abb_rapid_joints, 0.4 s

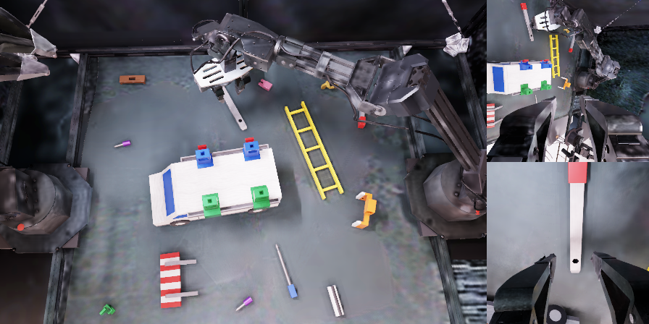R joints -28 49 -47 0 86 37, 253 40 72, 2 3 -100, 44 -90 -2, 35. L joints 15 -41 -1 4 84 -91, 69 250 475, 26 -71 -66, 16 -64 75, 27. Camera -188 29 822, 34 -2 -94, -3 -100 1
T_ROB_R: MoveAbsJ [-27.7,48.6,-47.5,-0.5,85.7,36.7], vmax, fine, tool0;
T_ROB_R: g_MoveTo 34.6;
T_ROB_L: MoveAbsJ [14.7,-41.4,-1.3,4.4,83.6,-90.8], vmax, fine, tool0;
T_ROB_L: g_MoveTo 27.1;

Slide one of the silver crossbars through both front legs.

T_ROB_R: MoveAbsJ [-27.7,49.6,-47.2,-0.6,86.2,37.2], vmax, fine, tool0;
T_ROB_R: g_MoveTo 34.3;
